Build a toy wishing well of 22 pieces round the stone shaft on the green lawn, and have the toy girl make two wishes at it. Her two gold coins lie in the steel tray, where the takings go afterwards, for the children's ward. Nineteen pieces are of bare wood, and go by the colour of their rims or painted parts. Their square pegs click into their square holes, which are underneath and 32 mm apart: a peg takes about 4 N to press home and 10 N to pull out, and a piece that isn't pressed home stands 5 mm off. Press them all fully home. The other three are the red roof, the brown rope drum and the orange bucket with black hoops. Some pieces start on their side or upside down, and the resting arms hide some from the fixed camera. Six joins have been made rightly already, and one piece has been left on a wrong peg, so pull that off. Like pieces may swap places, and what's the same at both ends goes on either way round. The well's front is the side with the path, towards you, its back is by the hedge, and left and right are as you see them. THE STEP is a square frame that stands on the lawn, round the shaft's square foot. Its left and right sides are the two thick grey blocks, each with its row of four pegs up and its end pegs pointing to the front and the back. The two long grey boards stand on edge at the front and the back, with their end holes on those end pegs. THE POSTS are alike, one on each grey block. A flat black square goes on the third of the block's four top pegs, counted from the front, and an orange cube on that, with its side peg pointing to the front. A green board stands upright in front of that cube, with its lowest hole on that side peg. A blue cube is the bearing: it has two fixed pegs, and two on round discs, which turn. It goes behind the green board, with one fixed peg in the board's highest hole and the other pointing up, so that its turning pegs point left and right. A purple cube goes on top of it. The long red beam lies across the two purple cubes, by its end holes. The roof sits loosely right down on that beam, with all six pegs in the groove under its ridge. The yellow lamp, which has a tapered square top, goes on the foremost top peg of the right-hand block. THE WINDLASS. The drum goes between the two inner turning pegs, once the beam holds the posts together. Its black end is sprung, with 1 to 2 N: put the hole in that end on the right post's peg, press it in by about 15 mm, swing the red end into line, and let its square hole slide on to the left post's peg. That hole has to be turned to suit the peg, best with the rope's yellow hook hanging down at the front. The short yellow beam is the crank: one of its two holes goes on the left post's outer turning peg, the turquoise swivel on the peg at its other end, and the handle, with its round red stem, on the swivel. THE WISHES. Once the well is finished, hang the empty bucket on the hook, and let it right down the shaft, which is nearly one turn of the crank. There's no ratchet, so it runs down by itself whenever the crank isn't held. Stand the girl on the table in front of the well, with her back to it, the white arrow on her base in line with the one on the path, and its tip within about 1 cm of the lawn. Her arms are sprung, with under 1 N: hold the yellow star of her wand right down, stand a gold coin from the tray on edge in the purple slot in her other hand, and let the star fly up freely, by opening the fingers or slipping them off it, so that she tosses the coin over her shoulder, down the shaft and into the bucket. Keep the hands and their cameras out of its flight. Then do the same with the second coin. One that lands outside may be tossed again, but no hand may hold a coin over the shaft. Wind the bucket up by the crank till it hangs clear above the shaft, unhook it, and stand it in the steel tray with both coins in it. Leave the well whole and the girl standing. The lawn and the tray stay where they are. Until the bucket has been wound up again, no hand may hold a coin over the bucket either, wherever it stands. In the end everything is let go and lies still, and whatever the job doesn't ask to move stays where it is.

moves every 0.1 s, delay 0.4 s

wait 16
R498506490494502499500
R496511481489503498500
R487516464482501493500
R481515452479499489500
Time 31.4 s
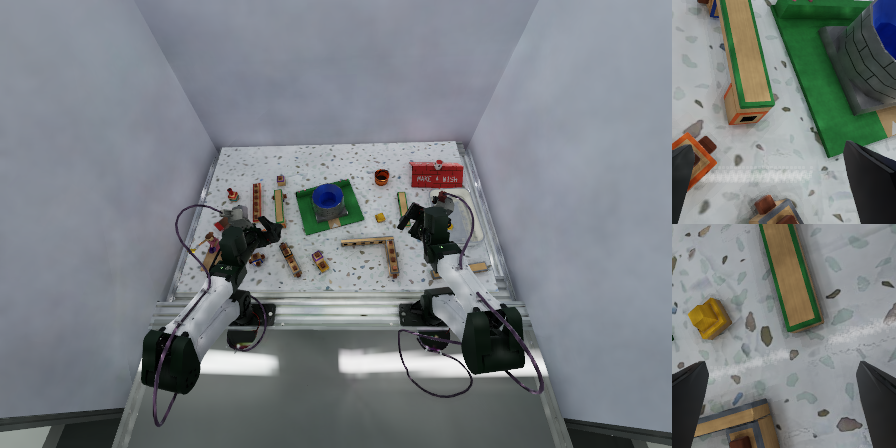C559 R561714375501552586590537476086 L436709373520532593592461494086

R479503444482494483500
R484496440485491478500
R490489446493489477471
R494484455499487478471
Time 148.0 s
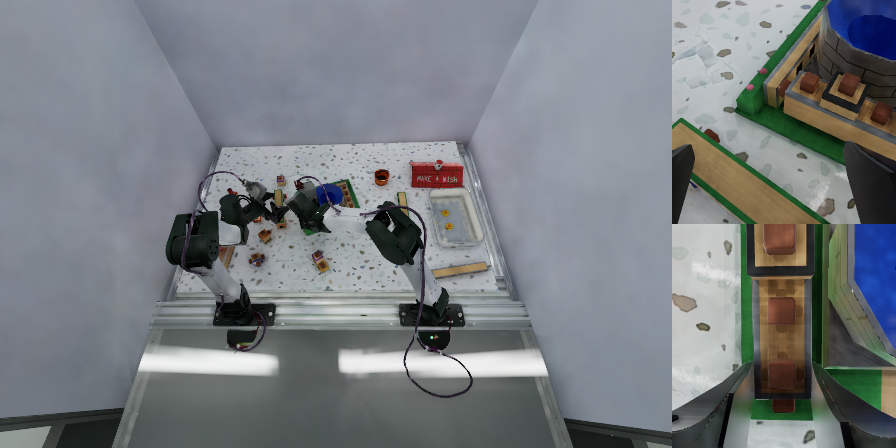C559 R468727390477567570596503528031 L442713403569514571572501431086

R504503498
R504503498
R503503498
R504503498
R504503498
R504503498
R504503498
R504503498
R503503498
R503503498
R503503498
R503503498
R504503499
R503503499
R503503498
R503503498
R503503498
R503503499
R503503499
R503503499
R503502498
R503501499
R503501499
R503501499
R507498498499501496490
R511496498499501494490
R511497496499500495490
R508496496499500498490
R506500497500500498490
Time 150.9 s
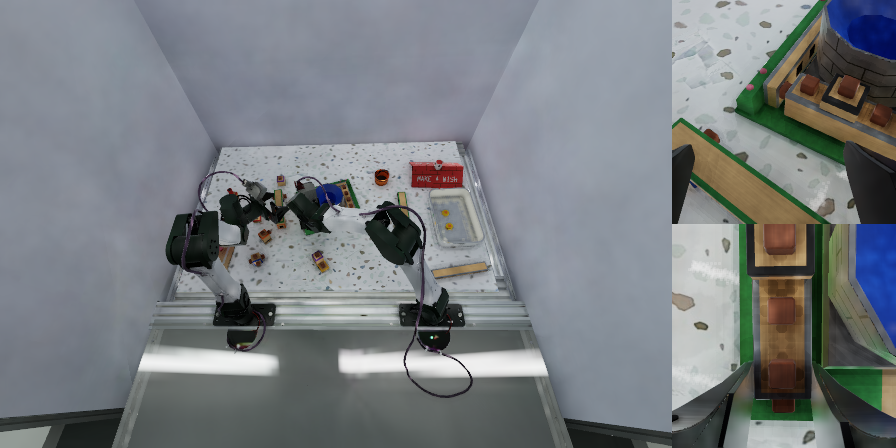C559 R468727390477568570596503528031 L442713403569514571572501431086

R507506497499500497490
R507507497499500497490
R507508497499500497490
R507508497499500497490
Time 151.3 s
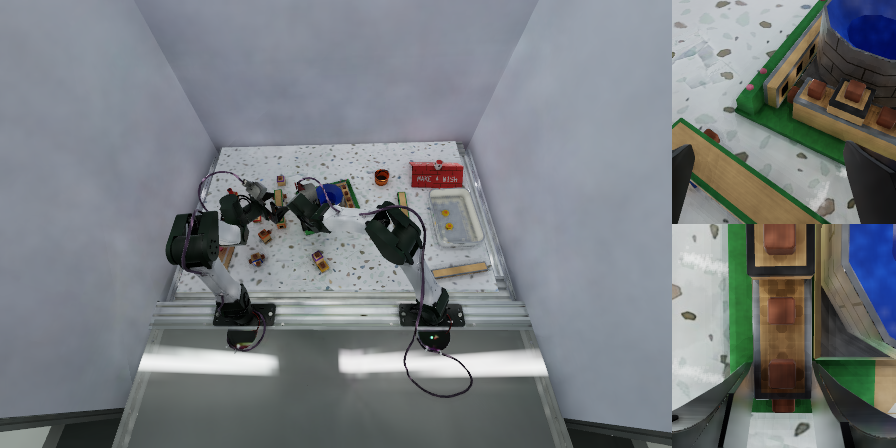C559 R470729389479570568596501528031 L442713403569514571572501431086

R507507497499500497490
R505503499500500498490
R503499500500501499490
R503499500
R503499500
R503499500
R503499500
R503499501
R503499500
R503499500
R502499500
R502499500
R502499500
R502499500
R502499500
R502499500
R503499500
R502499500
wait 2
R501499502
R500498504501500500490
R500498505
R498498505
R497498506
R497498507
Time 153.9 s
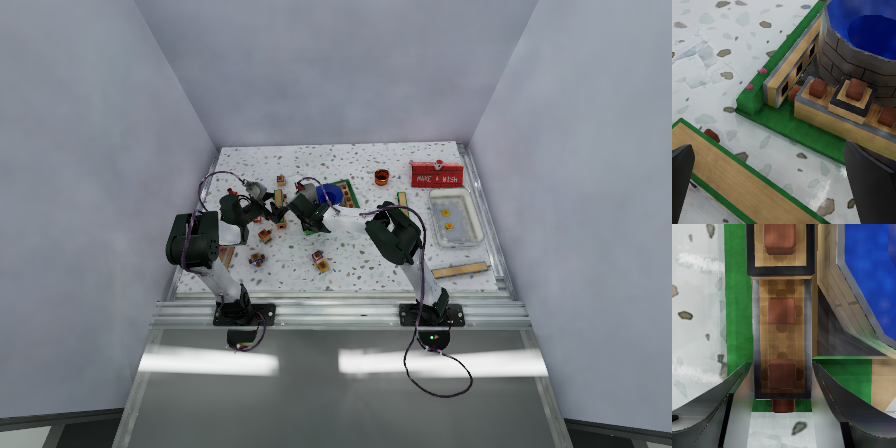C559 R470729389480570569596500528031 L442713403569514571572501431086

R496499507
R496499507
R495498507
R495498508
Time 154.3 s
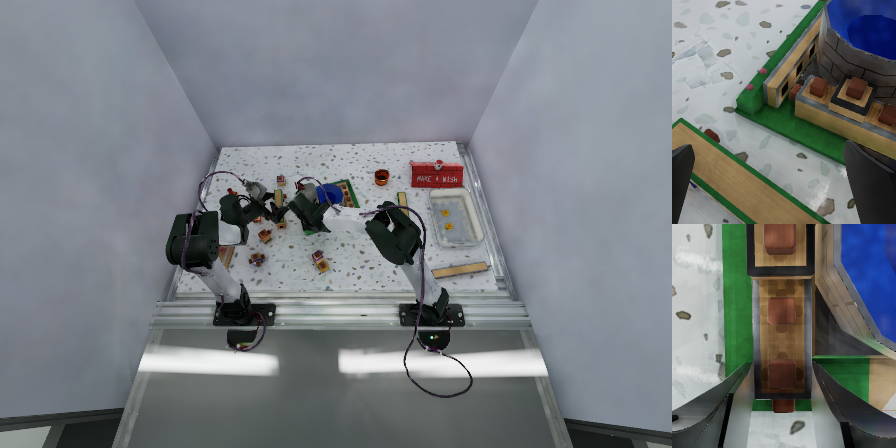C559 R471728389481570568596499528031 L442713403569514571572501431086

R495497509
R496496509502499502490
R496497507502499502490
R496497506502499502490
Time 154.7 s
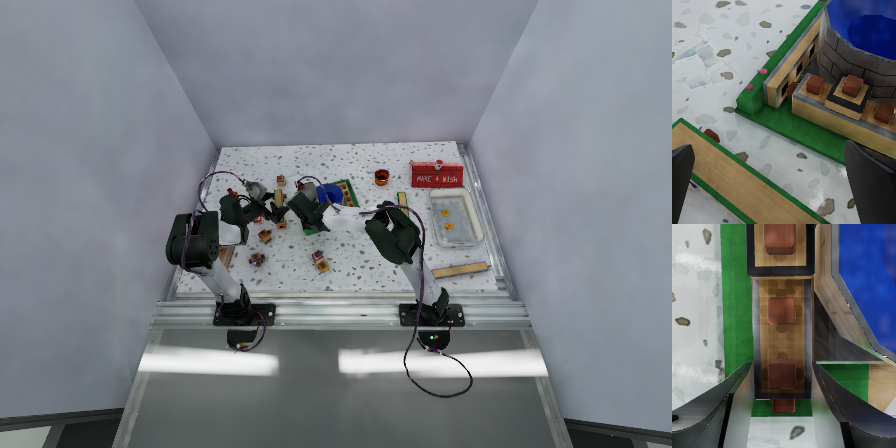C559 R470728390481570568596499527031 L442713403569514571572501431086

R496497507502500502490
R496497506502499502490
R496497507502499502490
R496497506502499502490
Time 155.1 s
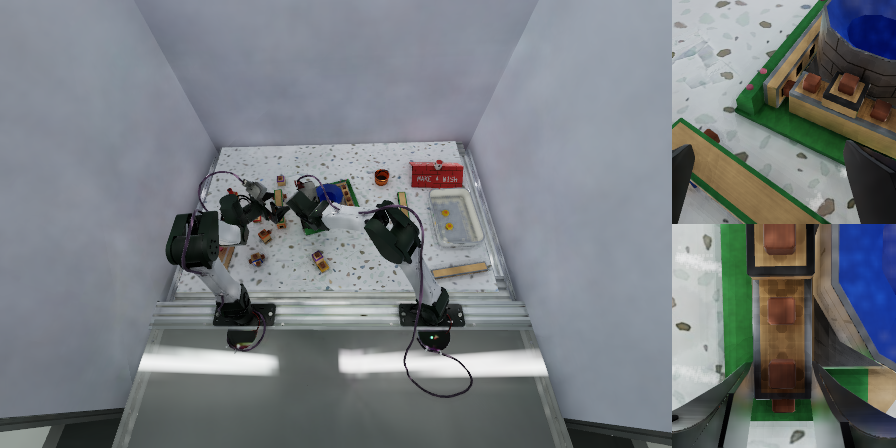C559 R470728391481570568596499527031 L442713403569514571572501431086

R496497506502500502490
R496497507502500502490
R496497507502500502490
R496497507502499502490
R496497507502500502490
R496497506502500502490
R496497506502499502490
R496497507502500502490
R496497507502500502490
R496497507502500502490
R496497507502500502490
R496497506502500502490
R496497506503499502490
R496497506503499503490
R496497506503499502490
R496497506502500503490
R496497506502500503490
R496497506502500503490
R496497506502500503490
R496497506502500503490
R496497506502500503490
R495496506503499503490
R494495507503499504490
R493495507503499504490
R492494507503499505490
R492494507503499505490
R491494507503498505490
R491494507503498505490
R490494507503498505490
R490494507503498505490
R490494507503498505490
R489494507503497506490
R489494507503497506490
R489494506503497506490
R489494507503497506490
R489494507503497506490
R489494507503497506490
R489494507503497506490
R489494507503497506490
R489494507503497506490
R489494507503497506490
R489494507503497506490
R489494506503497506490
R486487501503496506490
R482481496503495507490
R482480495503494507490
R481479494503494507490
R480479494503494508490
R479478494503493508490
R478478494503493509490
R477477494503493509490
R478478492502493509490
R477479489501492509490
R476479489501492509490
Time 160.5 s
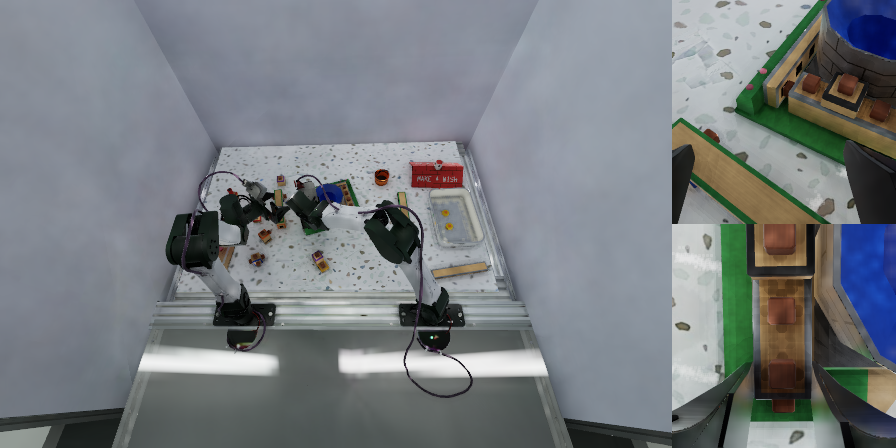C559 R470728391481570568596499528031 L442713403569514571572501431086

R474479488501492509490
R473479488501491510490
R472478487501491510490
R471478486501490510490
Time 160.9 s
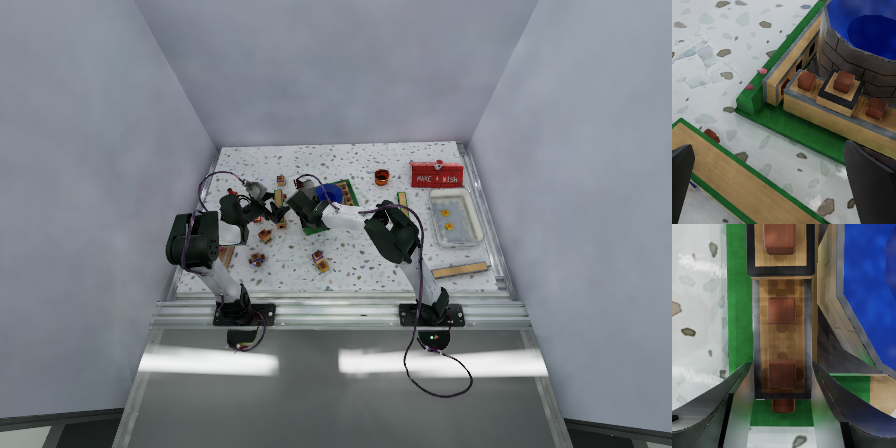C559 R469728392480570569596500528031 L442713403569514571572501431086

R470477486501490511490
R469477485501490511490
R468477485501489511490
R468477485501489511490
R468477485501490511490
R468477485501490511490
R468477485501489511490
R468477485501489511490
R468477485501490511490
R468477485501490511490
R468477485501490511490
R468477485501489511490
R468477485501490511490
R468477486501490511490
R468477485501490511490
R468477486501490511490
R469477486501490511490
R468477485501490511490
R469477485501490511490
R468477485501490511490
R468477486501490511490
R469477486501490511490
R469477486501490511490
R468477485501490511490
R468477485501490511490
R469477486501490511490
R469477486501490511490
R469477485501490511490
R469477485501490511490
R469477485501490511490
R486494489499494505490
R503510493497498499490
R509510499498501497490
R514510505499503496490
R513505512501504497490
R512500519503506499490
R511498522505506500490
R510496526506507500490
R510496527506507500490
R510496527506506500490
R510496527506506500490
R510496526506506500490
R511502514502504498490
R511508501498501495490
R511509496497500494490
R511510490495498494490
R512510491495498493490
R513511491495499493490
R513511492495499493490
R513511492495499494490
R513510492495499494490
R513511492495499494490
R513511492495499494490
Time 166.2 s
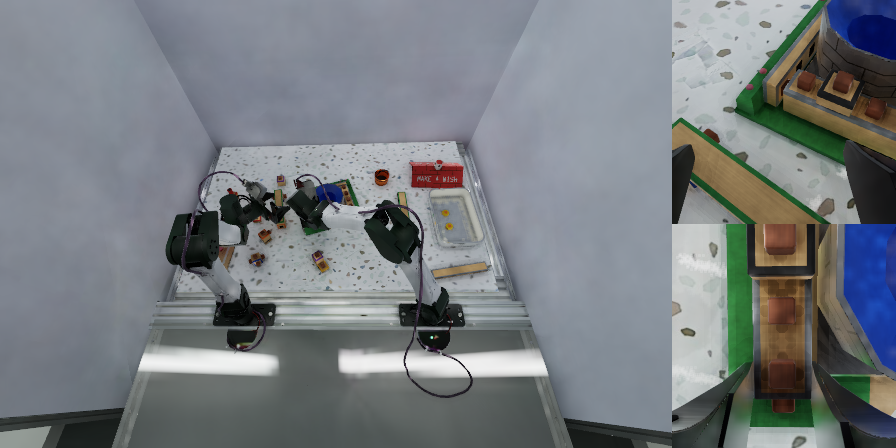C559 R470728392480570569596499529031 L442713403569514571572501431086

R513511492495499494490
R513511492495499494490
R513510492495499494490
R512510492495499494490
R512509492496500494490
R511509493496500495490
R511508493496501495490
R511508493496501495490
R511508493496501495490
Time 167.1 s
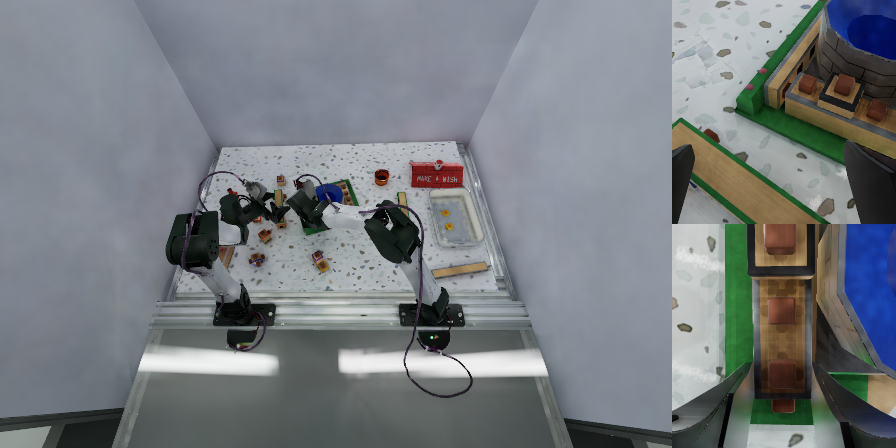C559 R470728392480571568595498530031 L442713403569514571572501431086

R511508493496501495490
R511508493496501495490
R511508493496501495490
R511508493496501495490
R511508494497501495490
R510508494497501496490
R509507494497501496490
R509507494497501496490
R509507494497501496490
R509507494497500496490
R509507495497500496490
R505504502501502499490
R501501510505503502490
R501499516507505504490
R501497522509507505490
R501495527510508506490
R500493530511509506490
R500493528511508506490
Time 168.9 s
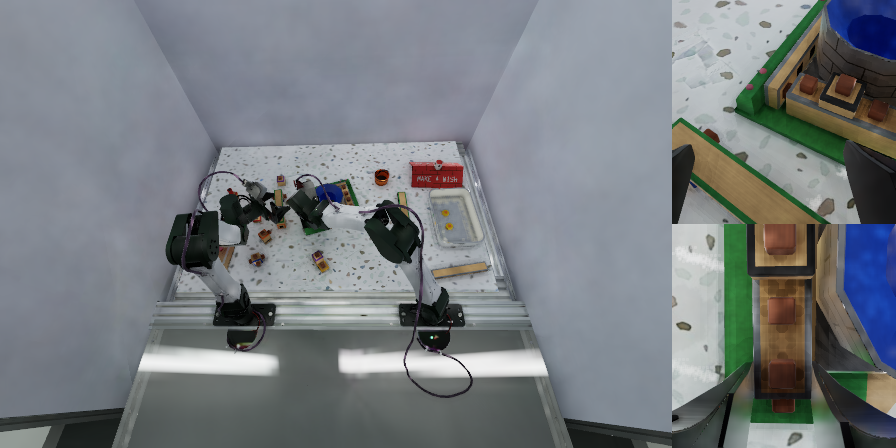C559 R470728391480571568595498530031 L442713403569514571572501431086

R500494526510508505490
R500499517507506503490
R500504509505504501490
R500503501503502500490
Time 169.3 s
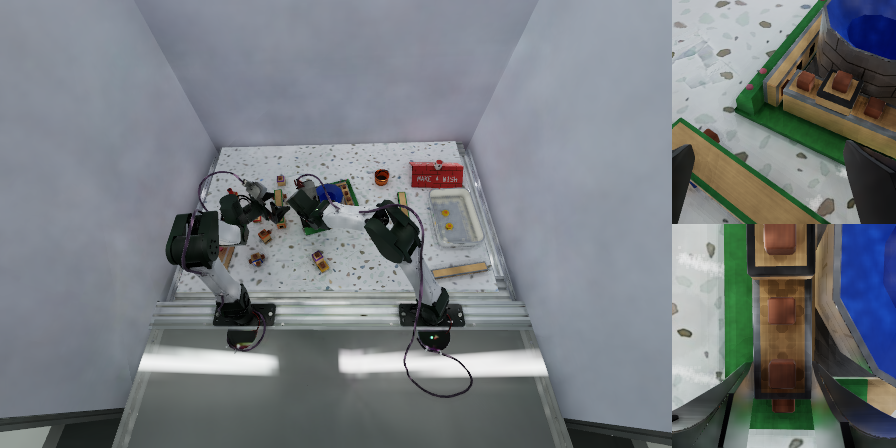C559 R470728392479570569596499529031 L442713403569514571572501431086

R500501494501500500490
R501501496
R501500498
R500501500
R499502502
R499502502
R499502502
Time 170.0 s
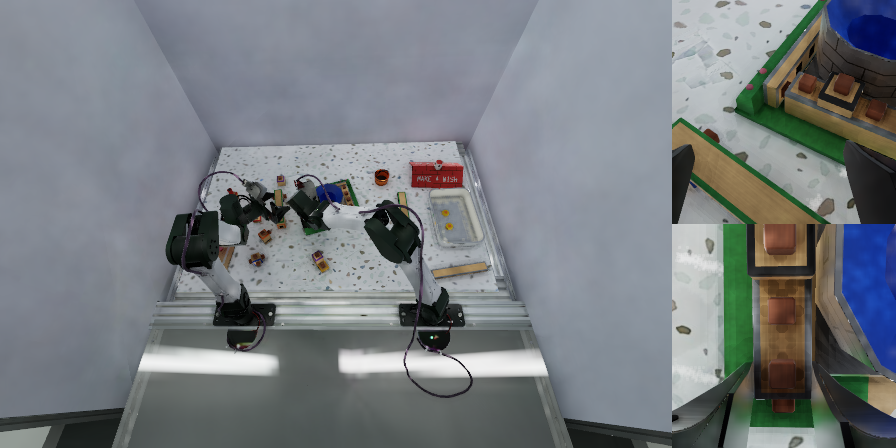C559 R470729392480570568596499529031 L442713403569514571572501431086

R499502502
R499502502
R499502502
R499502502
R499502502
R499502502
R499502502
R500501502
R500501502
R500501502
R499497511503504502490
R499493520506506504490
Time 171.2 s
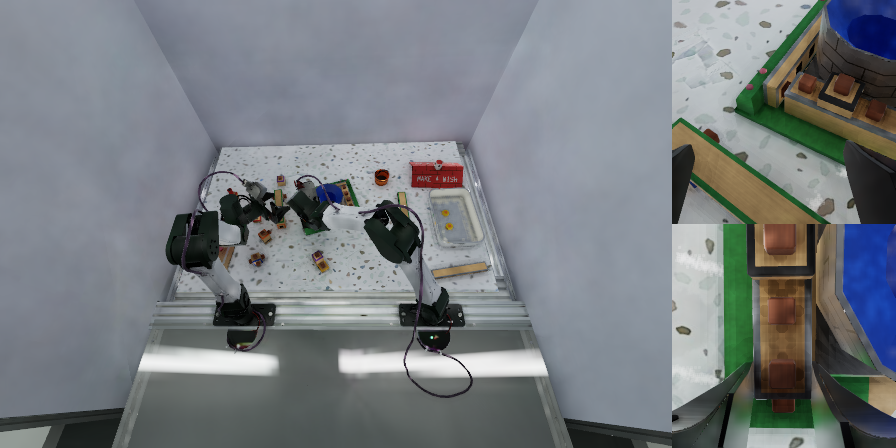C559 R470729392480570569596499529031 L442713402569514571572501431086

R498488529509508505490
R498484536511510507490
R497480540513511508490
R496477547515513510490
R496477546515513510490
R497477545514512510490
R496484532510509507490
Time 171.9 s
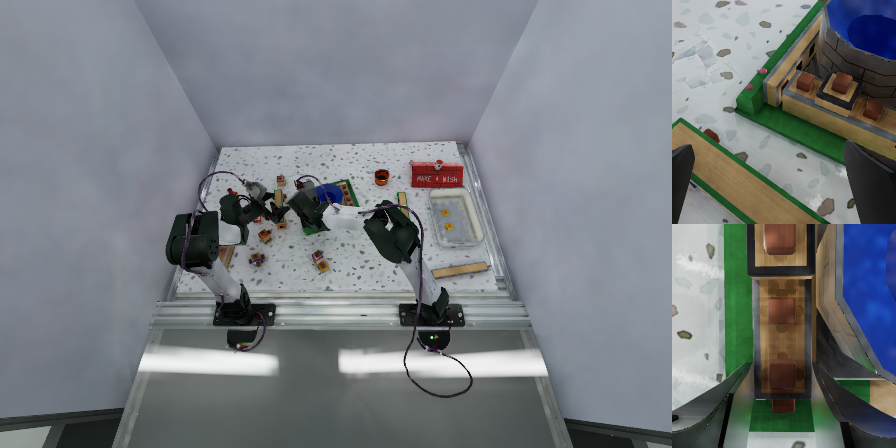C559 R470729392480569570596499528031 L442713402569514571572501431086

R496492520506505504490
R498496509503503502490
R499501497499500500490
R500501498
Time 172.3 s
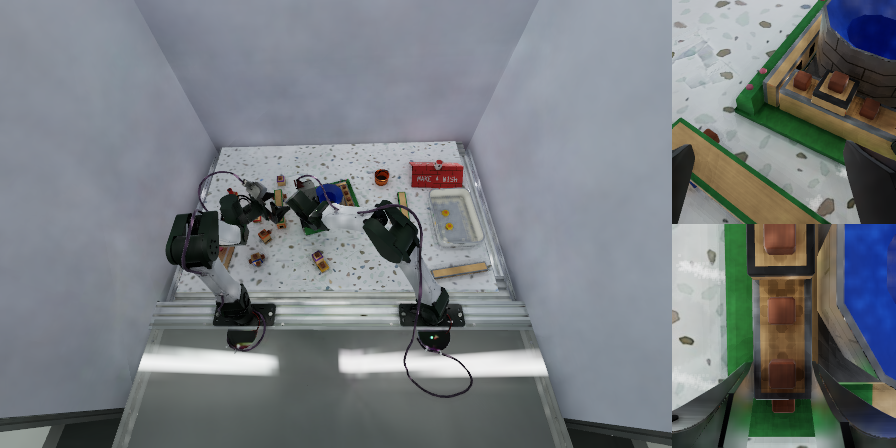C559 R469729393480568570596500527031 L442713402569514571572501431086

hold
R500500502
R499500503
R499499503
R499499503
R499499503
R499500503
R499500503
R499499503
R499499503
R499499504
R499499504
R499499504
R499499504
R499499504
R499499504
R498499505
R498499505
R498499505
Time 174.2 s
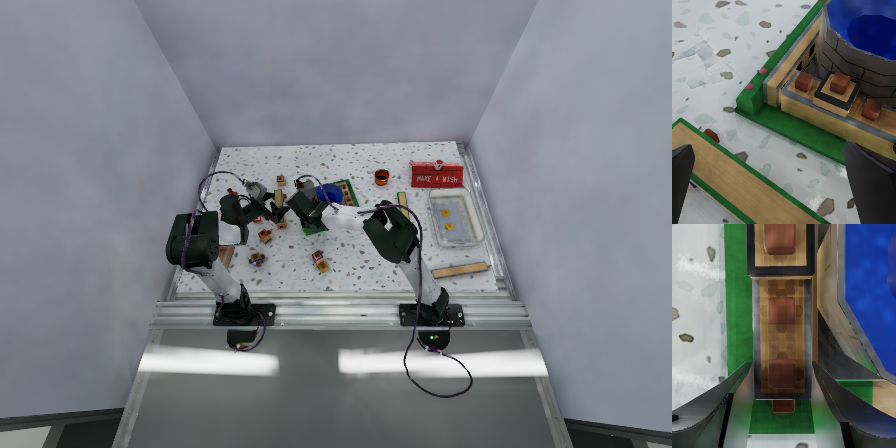C559 R469729392481569570596499527031 L442713402569514571572501431086

R498499505
R498499505
R498499505
R498499505
R498499505
R498499505
R498500504
R497500503
R497500503
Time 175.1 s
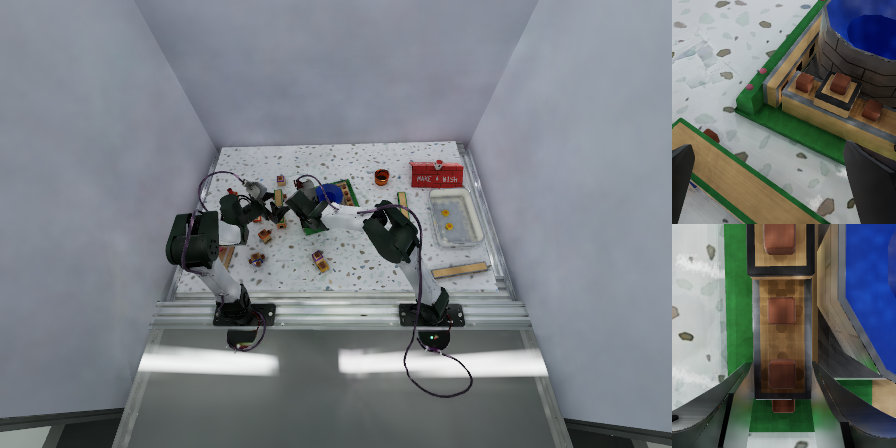C559 R469729392481569569596499527031 L442713402569514571572501431086

R498497513505502503490
R498494523509505505490
R498489532512507507490
R499484540515509509490
R500480546517511511490
R501476551519513512490
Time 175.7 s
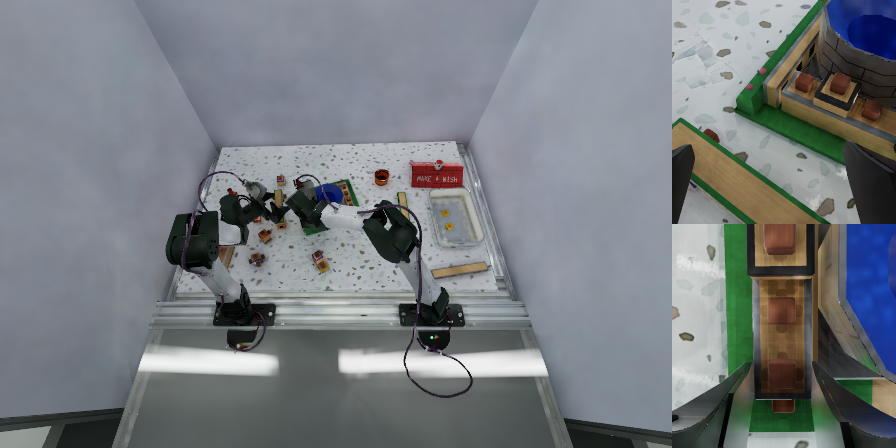C559 R469729392481570569596499527031 L442713402569514571572501431086

R502477550518512511490
R502477549518512511490
R500486535513508508490
R499496522508505504490
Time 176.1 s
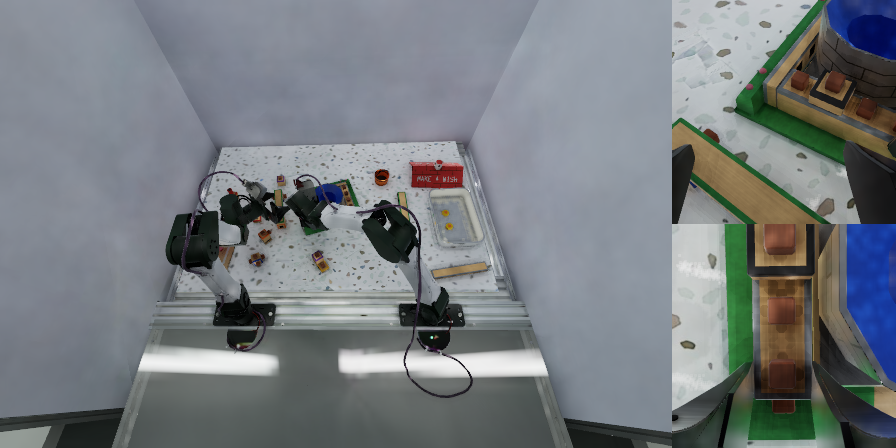C559 R469729393481568570596499527031 L442713402569514571572501431086

R500499510505502502490
R500501498501499501490
hold
R501502500
R500500501
R498498503
R498498502
R498498502
R498498502
R498498502
R498498502
R498498502
R498498502
R498498502
R498498502502500501514
R498498502502500501513
R498498503502500501512
R500497503
R500497502
R500496502
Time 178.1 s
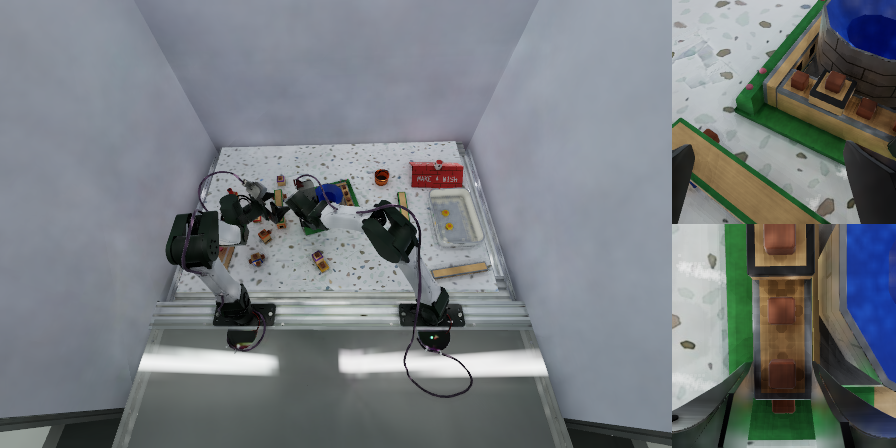C559 R469729393481568571596499526037 L442713402569514571572501431086

R500496502
R501496502
R501496502
R505489496500501499500
R509482491498501497500
R513470485497501496500
R515457481498500496500
R527448469497498495514
R537441459497496495514
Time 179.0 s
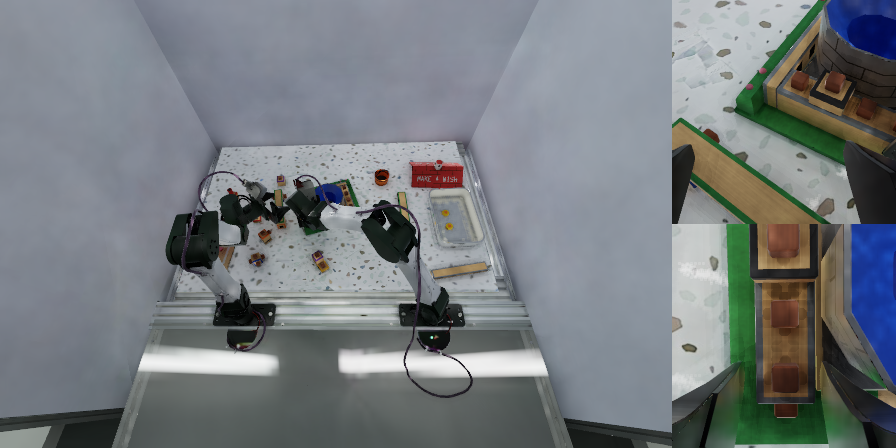C559 R469729394481568570596499526043 L442713402569514571572501431086

R554441449496495494510
R569452441494495492500
R584470449491501492500
R592483460490506493500
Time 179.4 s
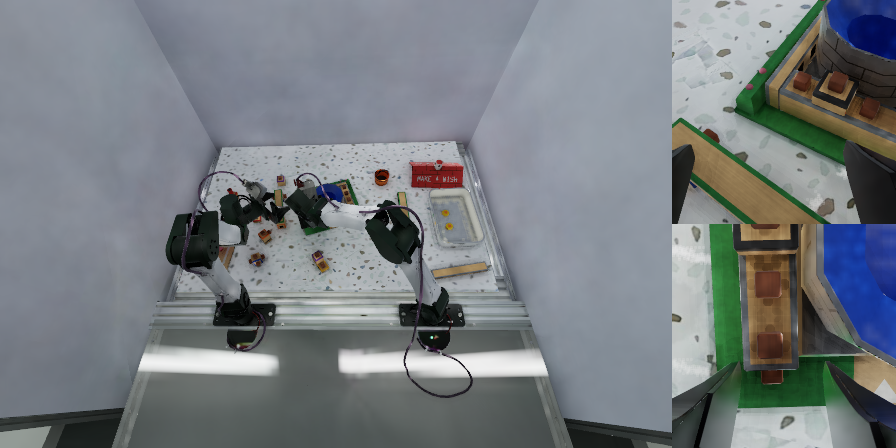C559 R473724389485573567596495527052 L442713402569514571572501431086

R599493475490515495500
R604499486490523497500
R603502490491529500500
R601504488491532502500
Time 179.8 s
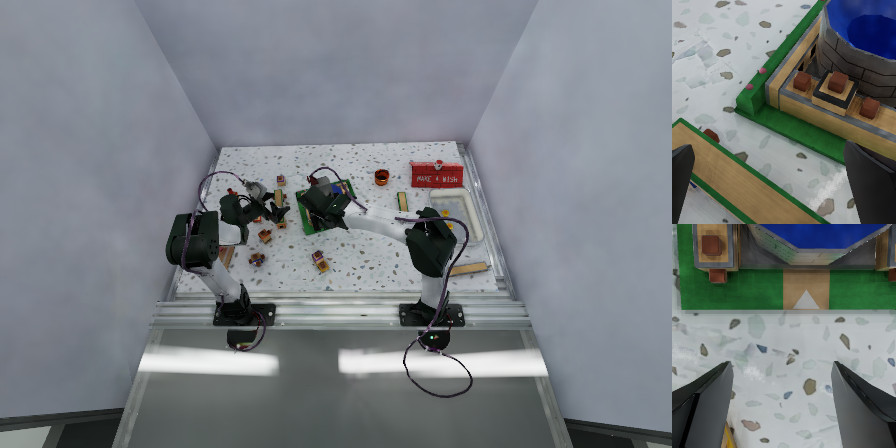C559 R490707376486575565596493528057 L442713402569514571572501431086

R599507482492535503500
R598508478492537504500
R595510470493539505500
R593511464493541505500
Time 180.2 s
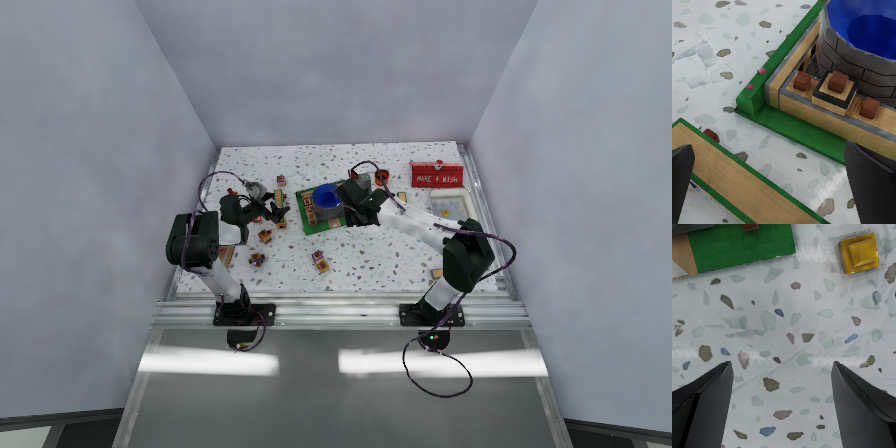C559 R521705375504579562600492504057 L442713402569514571572501431086

R589514454494544506500
R584515448495545506500
R576518440496546507500
R568520435497546507500
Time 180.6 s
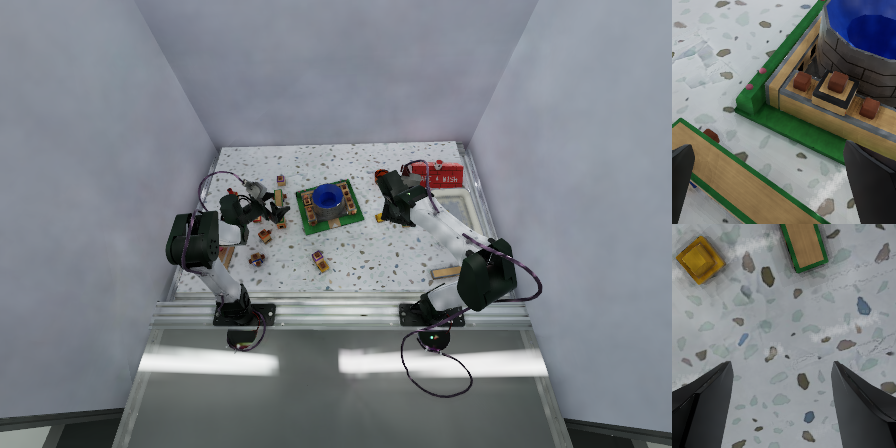C559 R552705373525581553593496462057 L442713402569514571572501431086

R555522435498542507500
R544524438499539506500
R531528449499530505500
R522531458500524504500
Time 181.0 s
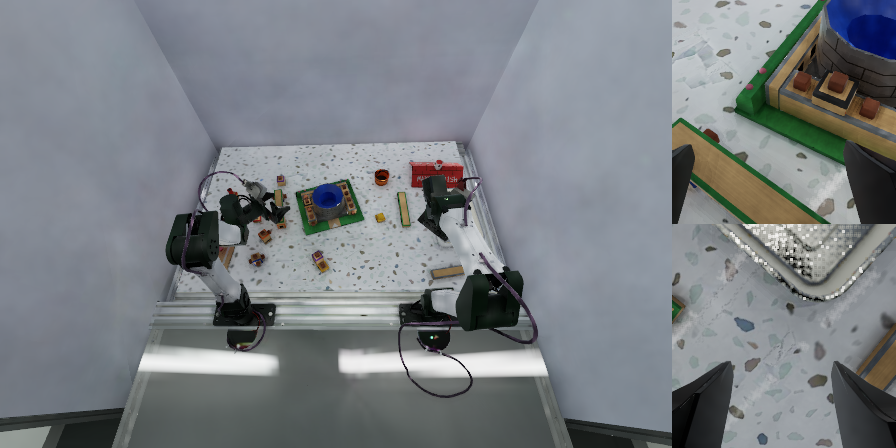C559 R580707362544583535562500422057 L442713402569514571572501431086

R509534470498513504500
R502532480498505504500
R497523490498500503500
R496514495
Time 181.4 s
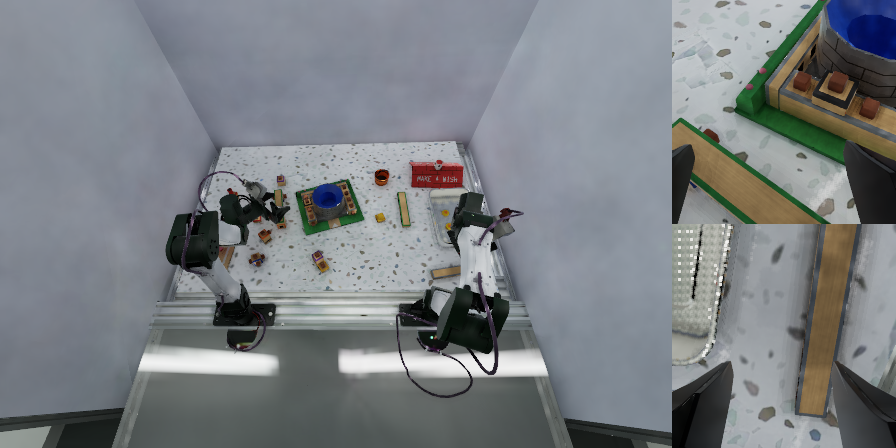C559 R597713345552584514524502403057 L442713402569514571572501431086

R496509496
R495508495499498502500
R494509493498498503500
R494509492498498503500
